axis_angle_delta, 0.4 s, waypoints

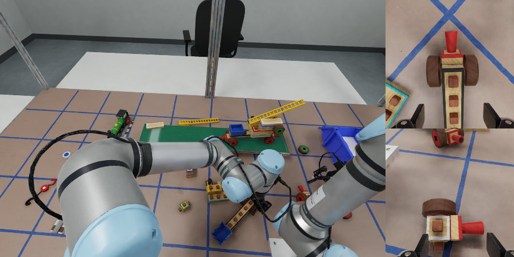R 325 -472 52, -16 71 -69, 98 22 0, 68. L 223 -158 94, -4 1 -100, -73 -68 2, 72. Camera -110 57 897, 67 3 -74, 6 -100 1

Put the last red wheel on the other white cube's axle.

right position: -0.1 -0.1 -0.1; rotation: -0.15 0.99 -0.04 0.1; gripper: 8.8
left position: -0.1 0.0 0.0; rotation: 0.19 0.06 -0.98 0.4
